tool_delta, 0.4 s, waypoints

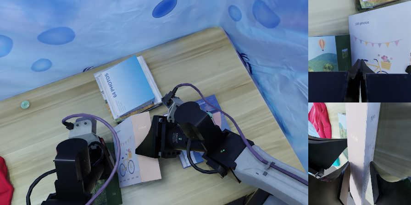R -33 659 92, -80 58 17, 60 79 14, 34. L -124 678 80, 14 75 64, 95 -29 13, 0. Camera 762, -1 95 32, 100 1 0

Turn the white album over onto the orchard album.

R508489493500502497466 L517529492469504480500
